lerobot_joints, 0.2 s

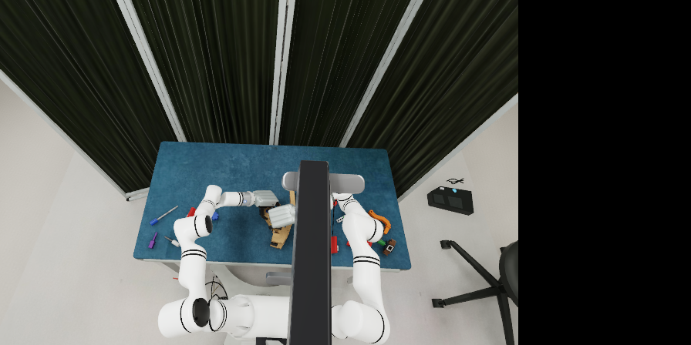R joints 80 -91 -15 -38 -136 77 35, 363 -26 112, 0 0 -100, -33 94 0, 31, tips -10 76 132, -8 129 139, -15 90 84, -33 89 79, -52 94 76. L joints -76 -102 16 -29 121 55 -79, 413 7 80, -50 -24 -83, 53 -84 -8, 36, tips -7 64 136, -5 122 143, 5 84 86, 23 85 82, 42 91 79. Camera -11 51 1268, 48 1 -88, 4 -100 1
{"right_j1.pos": 80.0, "right_j2.pos": -91.2, "right_j3.pos": -14.6, "right_j4.pos": -38.3, "right_j5.pos": -135.6, "right_j6.pos": 76.8, "right_j7.pos": 35.1, "right_grip.pos": 30, "right_thumb_x.pos": -9.7, "right_thumb_y.pos": 75.6, "right_thumb_z.pos": 132.3, "right_index_x.pos": -8.1, "right_index_y.pos": 129.0, "right_index_z.pos": 138.9, "right_middle_x.pos": -14.7, "right_middle_y.pos": 89.7, "right_middle_z.pos": 84.2, "right_ring_x.pos": -32.5, "right_ring_y.pos": 89.1, "right_ring_z.pos": 79.3, "right_little_x.pos": -51.7, "right_little_y.pos": 94.3, "right_little_z.pos": 76.3, "left_j1.pos": -75.9, "left_j2.pos": -101.8, "left_j3.pos": 15.6, "left_j4.pos": -29.4, "left_j5.pos": 121.1, "left_j6.pos": 54.9, "left_j7.pos": -78.9, "left_grip.pos": 34, "left_thumb_x.pos": -7.1, "left_thumb_y.pos": 64.2, "left_thumb_z.pos": 135.8, "left_index_x.pos": -5.2, "left_index_y.pos": 121.7, "left_index_z.pos": 143.0, "left_middle_x.pos": 5.5, "left_middle_y.pos": 83.6, "left_middle_z.pos": 86.4, "left_ring_x.pos": 23.3, "left_ring_y.pos": 84.8, "left_ring_z.pos": 81.8, "left_little_x.pos": 41.9, "left_little_y.pos": 91.3, "left_little_z.pos": 79.1}

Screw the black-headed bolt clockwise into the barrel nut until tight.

{"right_j1.pos": 80.2, "right_j2.pos": -91.4, "right_j3.pos": -14.9, "right_j4.pos": -37.9, "right_j5.pos": -135.9, "right_j6.pos": 77.0, "right_j7.pos": 35.3, "right_grip.pos": 0, "right_thumb_x.pos": -9.7, "right_thumb_y.pos": 74.8, "right_thumb_z.pos": 132.5, "right_index_x.pos": -8.1, "right_index_y.pos": 129.4, "right_index_z.pos": 139.0, "right_middle_x.pos": -14.7, "right_middle_y.pos": 89.7, "right_middle_z.pos": 84.2, "right_ring_x.pos": -32.6, "right_ring_y.pos": 89.1, "right_ring_z.pos": 79.4, "right_little_x.pos": -51.7, "right_little_y.pos": 94.3, "right_little_z.pos": 76.3, "left_j1.pos": -75.9, "left_j2.pos": -101.1, "left_j3.pos": 15.2, "left_j4.pos": -30.4, "left_j5.pos": 120.7, "left_j6.pos": 54.6, "left_j7.pos": -78.4, "left_grip.pos": 0, "left_thumb_x.pos": -7.1, "left_thumb_y.pos": 64.2, "left_thumb_z.pos": 135.8, "left_index_x.pos": -5.2, "left_index_y.pos": 121.7, "left_index_z.pos": 143.0, "left_middle_x.pos": 5.5, "left_middle_y.pos": 83.6, "left_middle_z.pos": 86.6, "left_ring_x.pos": 23.4, "left_ring_y.pos": 84.8, "left_ring_z.pos": 81.9, "left_little_x.pos": 41.9, "left_little_y.pos": 91.3, "left_little_z.pos": 79.1}
